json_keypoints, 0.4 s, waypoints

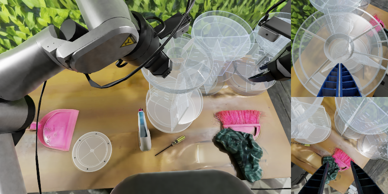R 396 -338 343, 29 12 -95, 61 -79 9, 50. L 443 -68 339, 30 -45 -84, -84 -55 0, 2. Camera 128 5 754, 46 -3 -89, -6 -100 0
{"right": {"points": [360.9, -351.6, 457.3, 374.5, -310.2, 340.2, 417.0, -364.8, 346.4]}, "left": {"points": [407.6, -14.5, 440.5, 434.0, -74.5, 339.4, 452.4, -62.5, 339.5]}}

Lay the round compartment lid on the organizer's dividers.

{"right": {"points": [360.9, -351.7, 457.2, 374.2, -309.9, 340.2, 417.1, -365.2, 346.3]}, "left": {"points": [392.7, -32.0, 436.6, 416.8, -90.9, 334.4, 434.2, -80.9, 334.7]}}
